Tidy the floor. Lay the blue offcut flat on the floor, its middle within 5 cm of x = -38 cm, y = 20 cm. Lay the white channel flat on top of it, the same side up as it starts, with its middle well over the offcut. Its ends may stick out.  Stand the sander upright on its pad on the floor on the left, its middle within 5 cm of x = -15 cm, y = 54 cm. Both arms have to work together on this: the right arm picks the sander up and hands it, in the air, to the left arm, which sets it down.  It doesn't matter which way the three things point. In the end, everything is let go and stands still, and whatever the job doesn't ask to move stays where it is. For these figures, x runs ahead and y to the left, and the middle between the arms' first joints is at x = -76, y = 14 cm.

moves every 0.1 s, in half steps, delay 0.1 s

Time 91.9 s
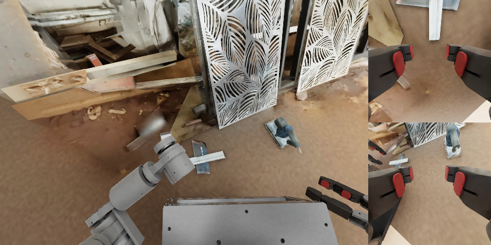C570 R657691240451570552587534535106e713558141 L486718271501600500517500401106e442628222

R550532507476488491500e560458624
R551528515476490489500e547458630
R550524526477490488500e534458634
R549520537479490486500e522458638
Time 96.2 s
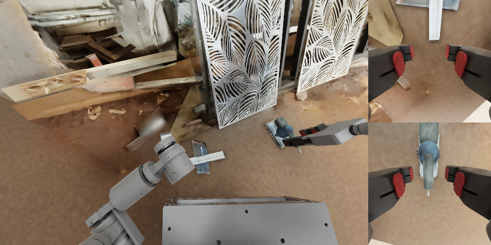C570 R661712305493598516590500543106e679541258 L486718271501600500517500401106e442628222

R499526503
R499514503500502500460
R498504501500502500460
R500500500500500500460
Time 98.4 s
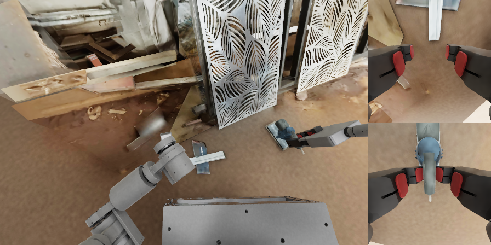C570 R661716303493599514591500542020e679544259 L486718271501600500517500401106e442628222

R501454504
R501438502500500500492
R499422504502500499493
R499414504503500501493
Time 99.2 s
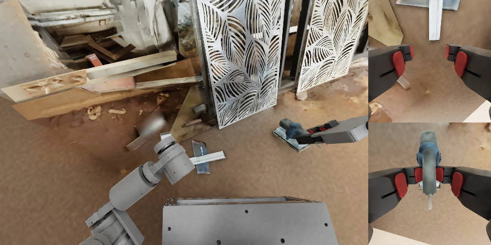C570 R661698303492599515590500543018e678528254 L486718271501600500517500401106e442628222

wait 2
L504500501e499498504
L514498504498504494500e490494509
L523496505496510487500e480488517
L533488511494512481500e468480525
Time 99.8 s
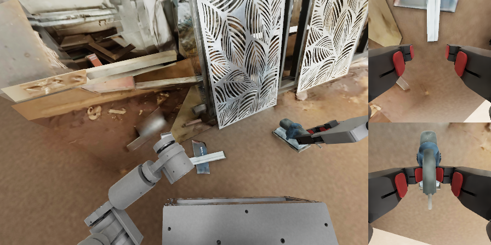C570 R661698303492599515590500543018e678528254 L488718270503600498515498401106e441627224

L543478511493514477500e462472533
L553466517495516472500e455466535
L561450521496514468500e448462535
L565432528497512463500e448456535
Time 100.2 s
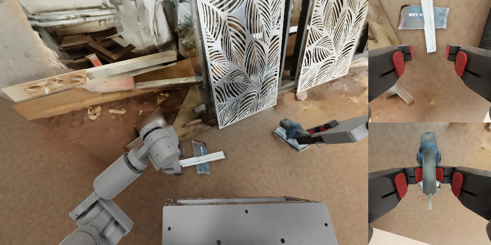C570 R661698303492599515590500543018e678528254 L498712273521598493504492400106e432622230

L567418533499510463500e449454531
L568400542502508460500e446450529
L565386547504506461500e449450524
L557382549505502463500e454452521
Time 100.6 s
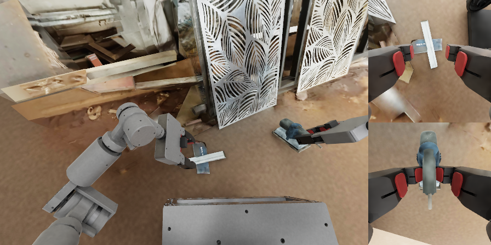C570 R661698303492599515590500543018e678528254 L512694280547588490494492400106e422612236

L550384547506500467500e459458515
L537398543508498472500e466464511
L527418533506498479500e475472506
L515450520502500487500e487482504
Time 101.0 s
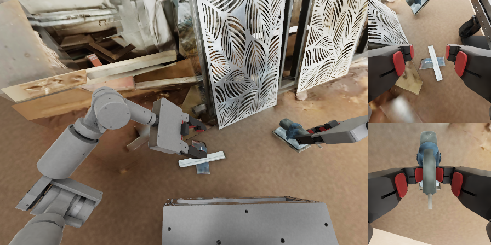C570 R661698303492599515590500543018e678528254 L521672290565576495493498400106e414604239

L507480508e497494503
L503496501
hold
hold
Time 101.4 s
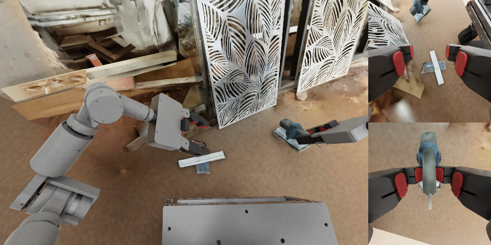C570 R661698303492599515590500543018e678528254 L523667292568573495493499400106e413602240

hold
R485498505500496500493e489500506
R445494513498484501493e474502512
R393490519499468503493e458506520
R343486520499454504492e441510527
R308484508499444504491e427514529
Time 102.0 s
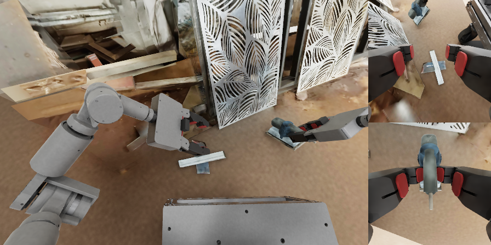C570 R646696307489598514583502556020e672529257 L523667292568573495493499400106e413602240

R286480494499438504491e415518529
R279476477499436504491e407522525
R291476461501440502491e405524519
R303474453502444499491e406528513
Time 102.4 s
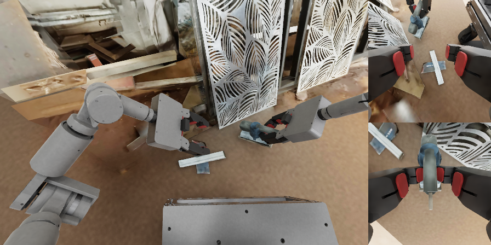C570 R602691306481598507551504586020e654533262 L523667292568573495493499400106e413602240

R310472449502448499491e406530509
R333472448504454499492e413528502
R360472450504464501492e425524496
R390474457503474501492e439520494
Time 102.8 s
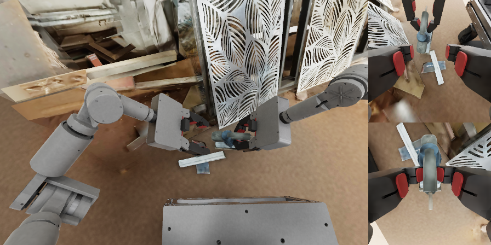C570 R564685295480598502518502598020e636538263 L523667292568573495493499400106e413602240

R422482466502482499492e454516494
R454490479502488499492e472510496
R485498492e489504499
hold
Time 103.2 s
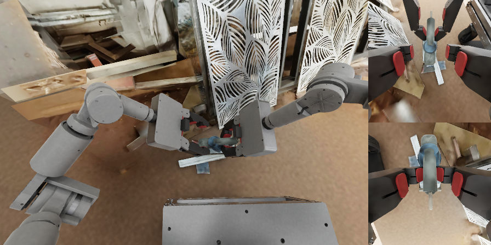C570 R550682289480598501506500600019e628541262 L523667292568573495493499400106e413602240

hold
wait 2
L508508500501500504500
L516516499
L523518499502500506500
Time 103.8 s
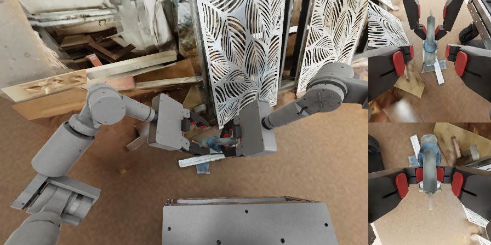C570 R550682289480598501506500600019e627541262 L524669292567574495493500400106e414602241

L523518499500500506500
L523518499500500506500
L523518499500498506500
L521518500500498506500
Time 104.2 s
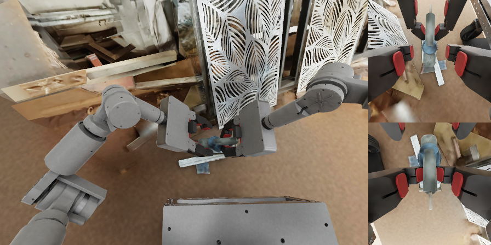C570 R550682289480598501506500600019e627541262 L528673291564577495493499400106e418603242

L515512500
L515514500
L516520499
L516518499
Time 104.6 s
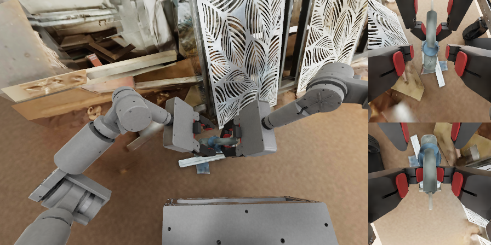C570 R550682289480598501506500600019e627541262 L532675291562578496494500400106e421604243

L514516498501500502500
L512514498
L512514498
L510514499
